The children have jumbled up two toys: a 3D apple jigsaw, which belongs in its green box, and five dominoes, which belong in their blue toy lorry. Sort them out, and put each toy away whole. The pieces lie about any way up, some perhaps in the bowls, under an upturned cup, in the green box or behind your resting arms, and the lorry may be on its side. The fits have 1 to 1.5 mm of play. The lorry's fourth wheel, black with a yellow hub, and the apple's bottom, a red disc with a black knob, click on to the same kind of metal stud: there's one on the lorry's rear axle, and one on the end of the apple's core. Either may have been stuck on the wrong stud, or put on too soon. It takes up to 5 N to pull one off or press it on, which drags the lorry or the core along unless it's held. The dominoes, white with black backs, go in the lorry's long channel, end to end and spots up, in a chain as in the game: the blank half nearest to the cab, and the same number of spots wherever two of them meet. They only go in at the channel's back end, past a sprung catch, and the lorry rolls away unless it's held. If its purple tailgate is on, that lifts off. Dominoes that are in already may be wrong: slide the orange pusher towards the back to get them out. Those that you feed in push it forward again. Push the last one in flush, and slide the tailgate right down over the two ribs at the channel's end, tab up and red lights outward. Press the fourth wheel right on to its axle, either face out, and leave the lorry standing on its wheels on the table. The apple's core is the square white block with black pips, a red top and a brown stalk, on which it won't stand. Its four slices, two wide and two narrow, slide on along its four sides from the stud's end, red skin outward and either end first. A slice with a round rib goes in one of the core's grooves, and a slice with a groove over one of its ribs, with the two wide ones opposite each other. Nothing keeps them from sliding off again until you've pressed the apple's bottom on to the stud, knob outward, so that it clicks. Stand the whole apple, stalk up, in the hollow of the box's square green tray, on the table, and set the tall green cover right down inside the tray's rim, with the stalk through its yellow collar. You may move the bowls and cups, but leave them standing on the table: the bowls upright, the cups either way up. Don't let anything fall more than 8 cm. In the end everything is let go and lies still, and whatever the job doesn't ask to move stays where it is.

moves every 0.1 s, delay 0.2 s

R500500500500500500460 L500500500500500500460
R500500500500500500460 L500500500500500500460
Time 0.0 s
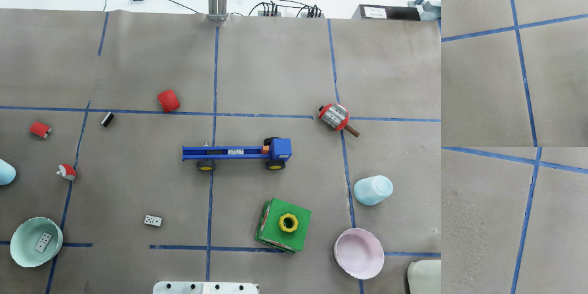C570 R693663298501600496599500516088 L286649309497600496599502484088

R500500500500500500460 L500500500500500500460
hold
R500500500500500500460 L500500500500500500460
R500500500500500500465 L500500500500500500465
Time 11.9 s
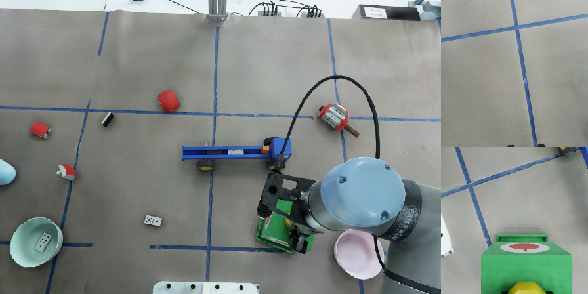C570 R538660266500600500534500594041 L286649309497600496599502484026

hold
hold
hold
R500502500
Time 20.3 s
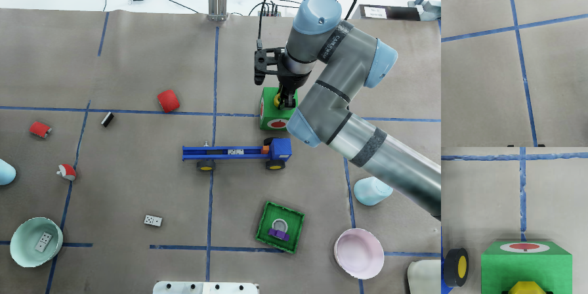C570 R541679350500600500503500600041 L286649309497600496599502484026

hold
hold
R500500500500500500514
R500500500500500500512
R500500500500500500512
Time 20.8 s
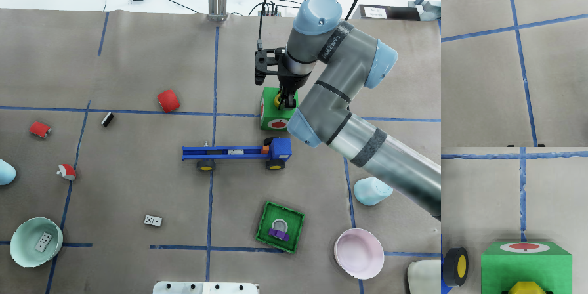C570 R541680350500600500503500600041 L286649309497600496599502484026

R500500500500500500512
R500500500500500500511
hold
hold
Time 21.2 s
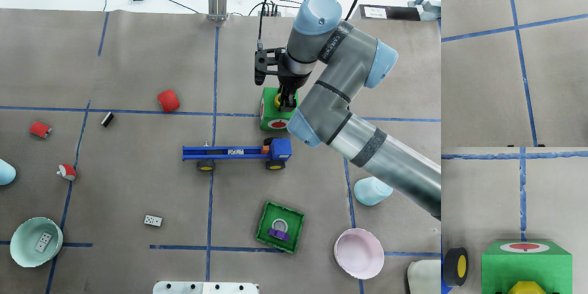C570 R541680350500600500503500600053 L286649309497600496599502484026

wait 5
R500482500
R500465500
R499456499500500500477
R499452500500500500477
R499456494500501500477
R499462487
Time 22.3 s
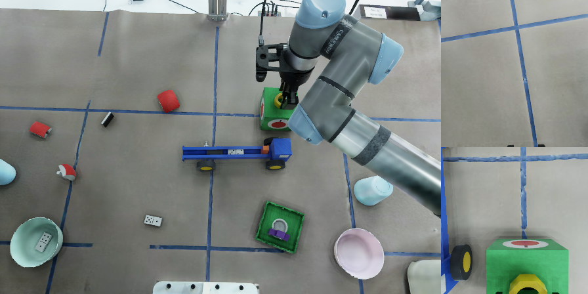C570 R541674350500600500504500600053 L286649309497600496599502484026

R500461474500502500488
R500460463500503500500
R502457452500505499500
R502454443500505499500
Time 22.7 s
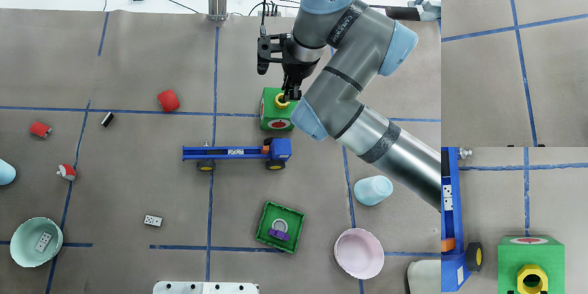C570 R541665347501600500504500600029 L286649309497600496599502484026

R501465454500504499500
R501475467500503499500
R501485481
R500492490
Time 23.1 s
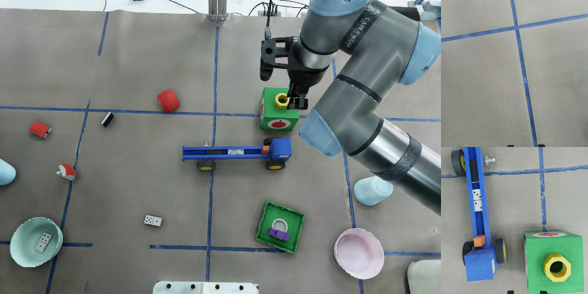C570 R541655335501600500508500600029 L286649309497600496599502484026

R500496495
R500498498
hold
hold
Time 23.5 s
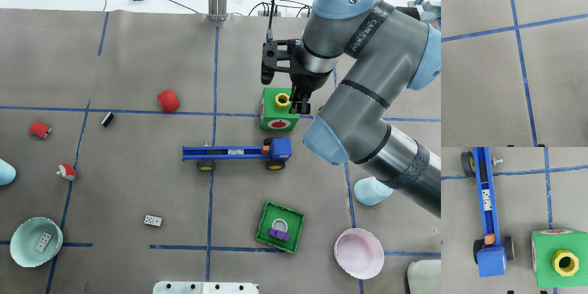C570 R541652332502600499509500600029 L286649309497600496599502484026

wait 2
R499505495
R498516479500502499500
R496532456500504499500
R495548428500507498500
R496560401501509498500
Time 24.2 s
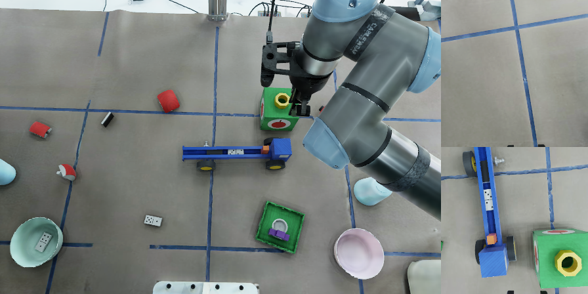C570 R541654330502600499510500600029 L286649309497600496599502484026

R498565380501511499500
R499550401501509500500
R502545393501510501500
R504538388501511502500
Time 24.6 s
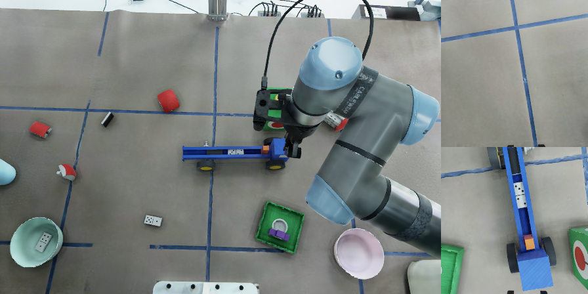C570 R539667309504600500517500599029 L286649309497600496599502484026

R507532382501512502500
R509525384500512503500
R510516399500511503500
R508509423500509503500
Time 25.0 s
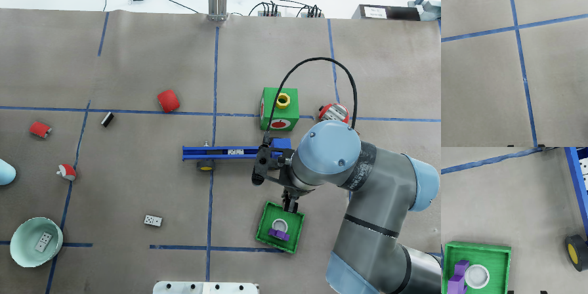C570 R540677282503600500525499597029 L286649309497600496599502484026

R506504450500506502500
R503501471500503501500
R501500485
R500500493
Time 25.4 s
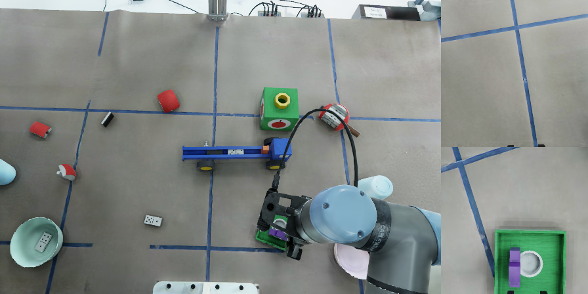C570 R541680262501600500533500594029 L286649309497600496599502484026

R500500497
hold
hold
hold
